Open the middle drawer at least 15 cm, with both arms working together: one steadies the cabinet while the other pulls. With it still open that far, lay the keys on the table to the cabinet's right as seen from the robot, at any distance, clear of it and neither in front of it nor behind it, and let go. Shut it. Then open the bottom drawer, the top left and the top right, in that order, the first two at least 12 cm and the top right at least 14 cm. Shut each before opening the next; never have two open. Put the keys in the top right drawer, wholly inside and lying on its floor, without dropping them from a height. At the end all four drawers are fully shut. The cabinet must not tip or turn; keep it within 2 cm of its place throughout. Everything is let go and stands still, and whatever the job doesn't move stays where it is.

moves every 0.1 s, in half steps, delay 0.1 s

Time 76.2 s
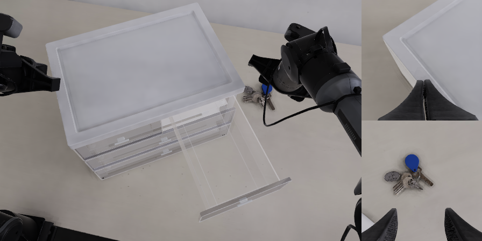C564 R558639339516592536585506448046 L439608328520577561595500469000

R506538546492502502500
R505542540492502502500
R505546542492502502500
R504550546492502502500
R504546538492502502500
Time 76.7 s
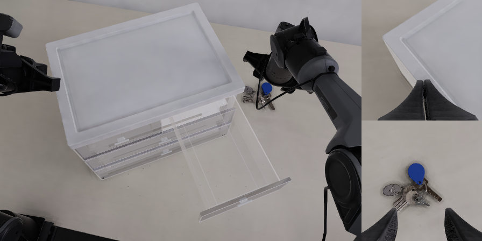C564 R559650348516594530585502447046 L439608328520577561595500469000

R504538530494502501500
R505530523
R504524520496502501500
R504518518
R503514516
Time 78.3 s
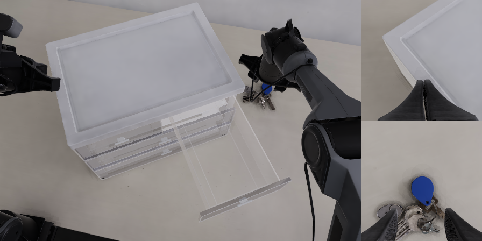C564 R560663356517596524585499447046 L439608328520577561595500469000

hold
hold
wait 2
R511516514498506498500
R520530526500510500500
R520530524500510500500
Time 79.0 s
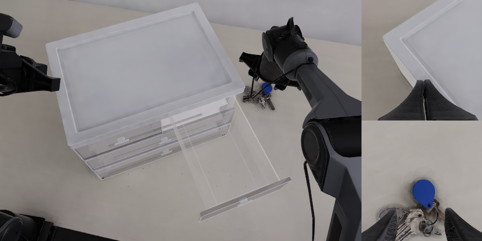C564 R560664358516596524584499446046 L439608328520577561595500469000

R518534517500508500500
R511532514500506500500
R507530513502506500500
R507526513504506499500
R505516513
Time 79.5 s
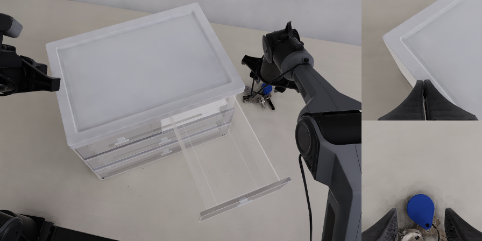C564 R563671360517596521582498442046 L439608328520577561595500469000

R504512511
R504512509
R504514509
R503516505
R505520503
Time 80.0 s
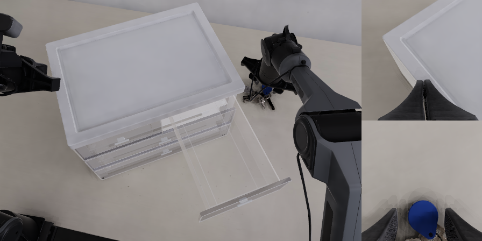C564 R563674361517596522581499441046 L439608328520577561595500469000

R504516501
R504512499
R504508499
R504506499
R504506499
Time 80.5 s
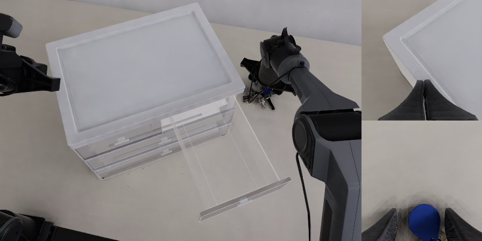C564 R563676362517596523581499441046 L439608328520577561595500469000

R502504498
hold
hold
hold
hold
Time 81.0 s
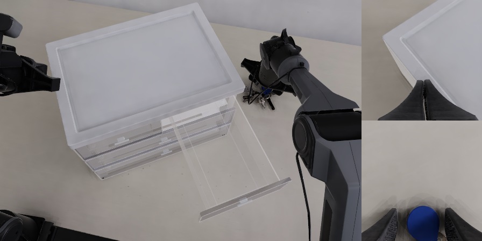C564 R564676362518596523581499441046 L439608328520577561595500469000

R500500498498500500460
R500500498498500500460
R500500498498500500469
R500502498498500500470
R500500498498500500470
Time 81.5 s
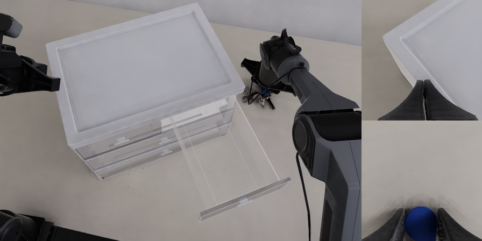C564 R564676362518596523581499441032 L439608328520577561595500469000

R500500498498500500470
R498466498502494500490
R496432499504488499490
R492390493507476496490
R487354495516468497490
R488382501514474497490
R491428504510484500490
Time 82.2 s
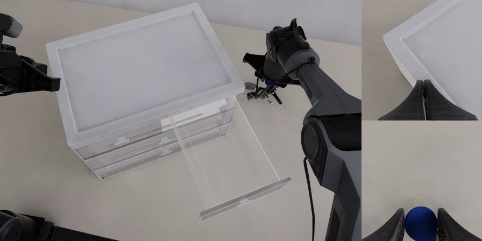C564 R563663360517595526587498450032 L439608328520577561595500469000

R495470503506494501490
R495482505
R495482507
R496478509506498501490
R495480507506498501490
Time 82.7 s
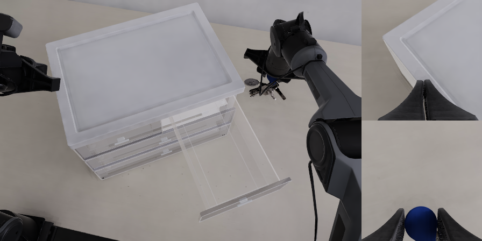C564 R563659359516595527589498454032 L439608328520577561595500469000

R495482507
R497490507
R497496505
R497498505
R498500502
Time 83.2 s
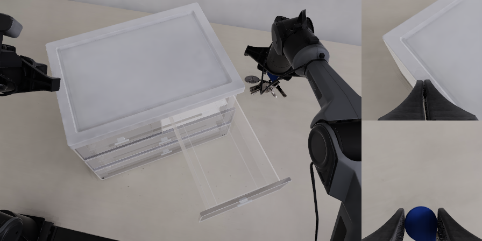C564 R563657360516594530589500454032 L439608328520577561595500469000

hold
R489462496504492501490
R477424491507484503490
R468388482509474504490
R461372472509470504490
R457370464511470504490
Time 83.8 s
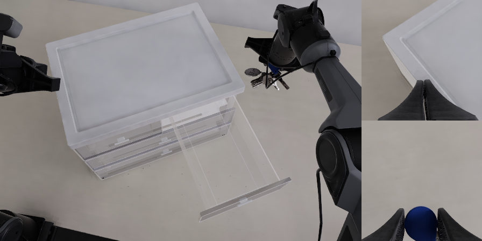C564 R560644359511593536593503462032 L439608328520577561595500469000

R454372459513470503490
R453376453517470504490
R452380447517472504490
R441396437515468503490
R429412429512464499490
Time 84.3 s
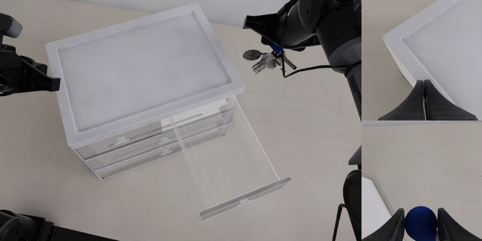C564 R550616352499587550598510483032 L439608328520577561595500469000

R426438430509462496490
R429456436507464496490
R436470442505466495490
R439478444503468495490
R438480442505466493490
